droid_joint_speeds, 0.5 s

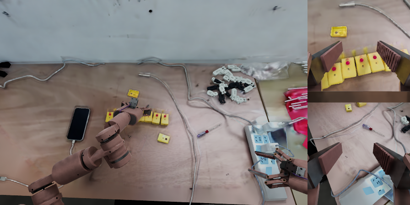R joints -101 54 138 -134 94 103 -28, 332 -317 154, 31 56 -77, 88 -47 1, 58. L joints -121 -108 133 -81 15 82 -49, 562 104 72, 59 -13 -79, -23 -97 -1, 66. Camera 266 -5 787, 40 6 -92, 5 -100 -4

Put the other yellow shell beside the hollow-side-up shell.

[0.00, 0.00, 0.00, 0.00, 0.00, 0.00, 0.00, 0.27, 0.31, -0.37, 0.54, -0.09, 0.44, 0.32, -0.33, 0.10]
